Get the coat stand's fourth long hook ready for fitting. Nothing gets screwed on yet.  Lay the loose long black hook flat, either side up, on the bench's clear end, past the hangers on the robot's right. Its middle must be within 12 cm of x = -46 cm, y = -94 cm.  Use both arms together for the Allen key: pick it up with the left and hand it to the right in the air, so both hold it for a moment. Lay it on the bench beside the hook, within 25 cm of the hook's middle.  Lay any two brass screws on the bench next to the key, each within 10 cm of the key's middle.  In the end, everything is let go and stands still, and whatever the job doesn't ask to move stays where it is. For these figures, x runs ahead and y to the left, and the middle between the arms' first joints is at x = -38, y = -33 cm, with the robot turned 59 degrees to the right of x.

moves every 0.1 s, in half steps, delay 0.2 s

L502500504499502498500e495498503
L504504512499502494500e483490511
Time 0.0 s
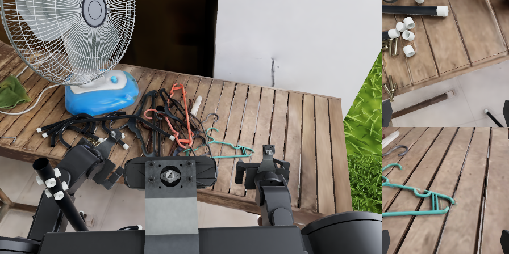C548 R551684383497540592600503502098e564678263 L439683380500584555579534449099e408669286

L508508525500506487500e466478522
L502512538501508484500e446462535
L485516544498504483500e434448541
L469524545494500480500e427436545
L447528550492492480500e421424543
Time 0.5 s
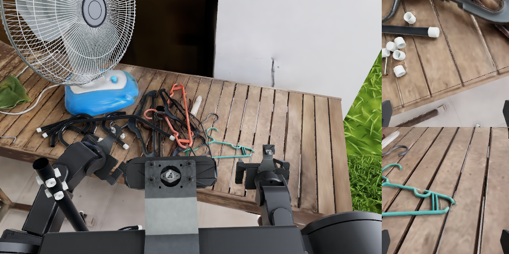C548 R551684383497540592600503502098e564678263 L444684386517581556580521444099e400662291

L413532550491482482500e419414540
L377530553493472486500e418406534
L341526549494460488500e423400525
L307518545496450493500e428396517
L281506533499446498500e437398508
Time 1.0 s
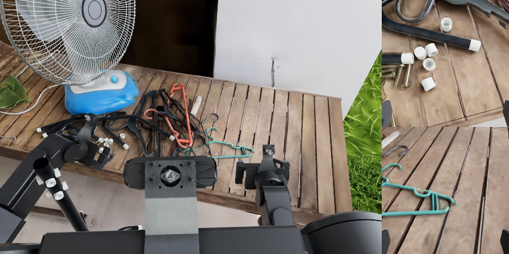C548 R551684383497540592600503502098e564678263 L429688397528577557589500455099e383645299

L266494518502442504500e444404500
L261482505505440506500e453412493
L278474490506446508500e461422491
L306470482506454511500e471436488
L351472478506466511500e479452491
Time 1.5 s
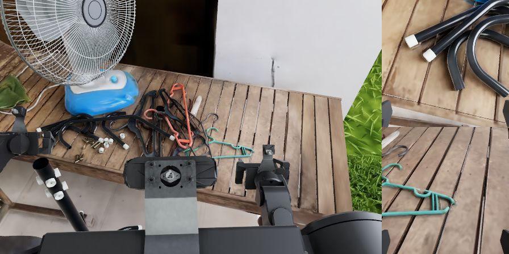C548 R551684383497540592600503502098e564678263 L373685404499573569600495506099e369622300

L410482484503478505500e487472493
L461494491499490503500e495488498
L488496499
L496496500
L496496502
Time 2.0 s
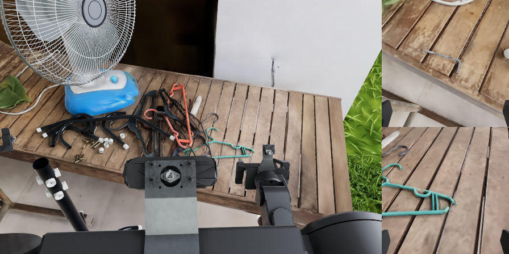C548 R551684383497540592600503502098e564678263 L353681401484571569597500522099e365614298

hold
hold
hold
hold
hold
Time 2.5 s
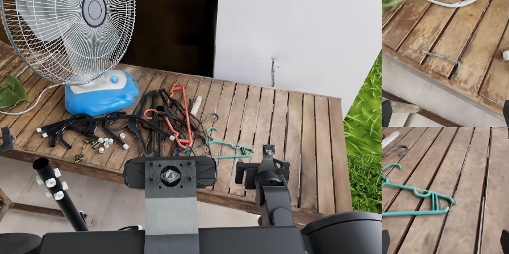C548 R551684383497540592600503502098e564678264 L353681401484570569597499523099e365613298

hold
R475490513496490497460 L498506505500502500460
R449480527493482495460 L499510512500502500460
R457472529498484496460 L498510510498500501460
R457470534500484496467 L507512514500502500462
R450482529492480493482 L507514517501502502477
R432476538492476493494 L500516518499502503492
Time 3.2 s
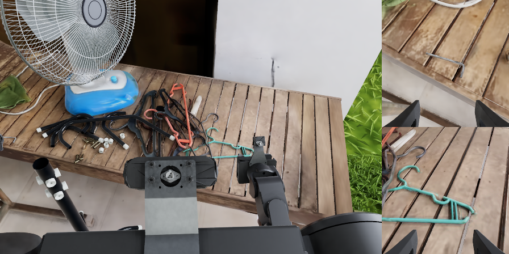C548 R544682386489545589599501511037e564678271 L352682403485571569597499522034e366614300

R454474533497484495500 L502512512
R455486530495484496500 L500512513
R443498530490480494500 L499516516
R430494539490476494500 L504520521
R451486532496484497500 L506514515
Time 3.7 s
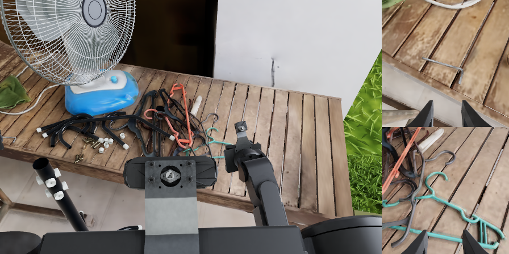C548 R532678392479552583597498526030e565677281 L351684406485570569598499522025e368616303

R451496528494484497500 L501512511498502501500
R438506528490478494500 L498512513
R423502538490476494500 L498514517501502502500
R444494531495484498500 L504514512
R441500526493484499500 L501514511
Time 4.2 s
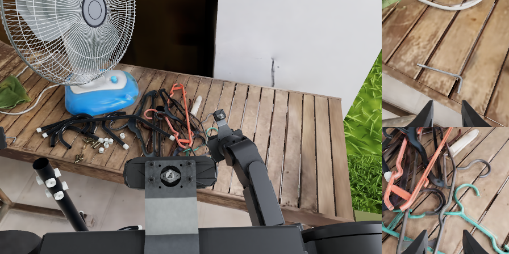C548 R519678400468559575590495542030e564675295 L351687409486570570598499521025e371618308

R435508527488480495500 L500512513
R422504536488476495500 L502512517
R440492531495482498500 L506512511
R447506528493484495500 L503514510498504501500
R440520527488480495500 L502514512
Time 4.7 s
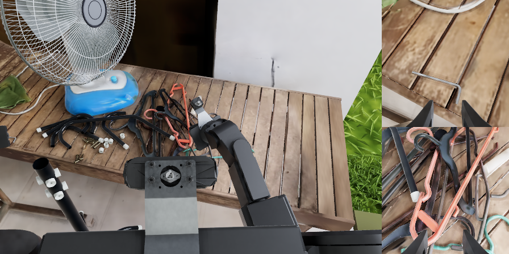C548 R503676408458564565582495557030e559669312 L352689413486570570598499521025e374619313

R425522533486474494500 L498514517
R448506525494484497500e489464557 L501512511
R454518524493486495500 L499512507
R451532519492480493500 L499512507
R457536525487484493500 L501512511
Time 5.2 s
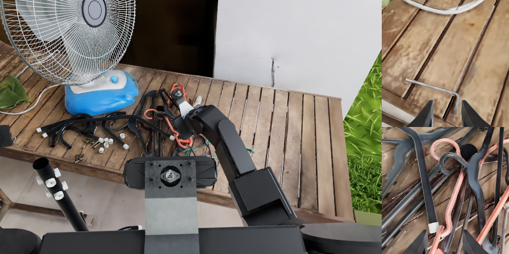C548 R491678414452569554572497569030e555662324 L351691415487570570598498519025e377620317

R457518522491486496500 L506510511
R464514512495488498500 L504508507
R475518508494492497500 L501508506
R479518507494494497500 L503508505499504503500
R475512508496492497500e495472530 L505508504
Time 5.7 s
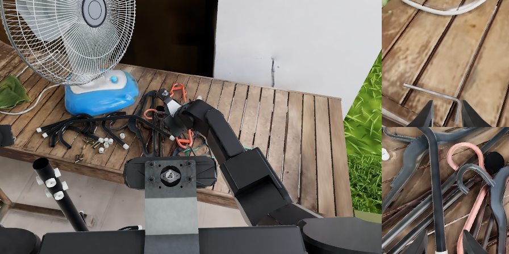C548 R483684418449574543564498577030e552655334 L351693417487570570598499519025e379620320

R476506506497492499500e496472527 L504508503
R488508506498494496500 L502506504
R490510507496496497500 L505506504
R488512506498494496500 L507506505
R482504505 L507506505
